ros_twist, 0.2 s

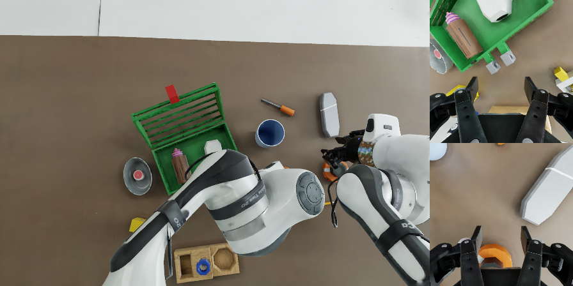R 572 -362 72, 20 16 -97, 65 -76 1, 54. L 432 -32 113, -3 39 -92, -23 -90 -37, 68. Camera 449 0 875, 16 -2 -99, 2 -100 2

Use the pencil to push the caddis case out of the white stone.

right_twist: {linear: {x: -0.113, y: 0.026, z: 0.001}, angular: {x: -0.09, y: 0.07, z: 0.65}}
right_gripper: {position: 0.041}
left_twist: {linear: {x: 0.102, y: -0.001, z: -0.014}, angular: {x: -0.26, y: -0.55, z: 0.26}}
left_gripper: {position: 0.074}
